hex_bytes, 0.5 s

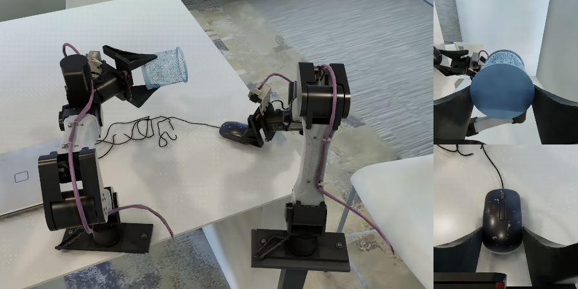R 88 907 940, -83 39 39, 43 1 90, 62. L -153 643 870, 67 1 74, -1 -100 2, 80. Camera 938, 0 71 70, 100 0 0

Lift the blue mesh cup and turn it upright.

80280F7F6800800800C008008008008008008008A8
